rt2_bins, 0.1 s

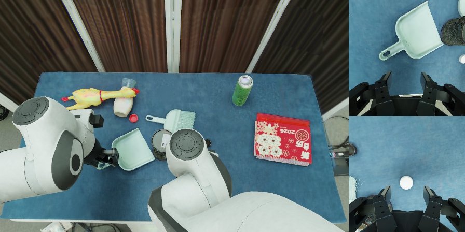R 349 -43 78, -1 0 -100, -99 13 1, 55. L 356 195 149, -9 -15 -98, 6 -99 14, 50. Camera 221 -31 873, 38 3 -93, 4 -100 -1

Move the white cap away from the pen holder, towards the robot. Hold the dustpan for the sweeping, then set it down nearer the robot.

0 128 129 125 128 127 128 89 129 126 123 126 129 143 122
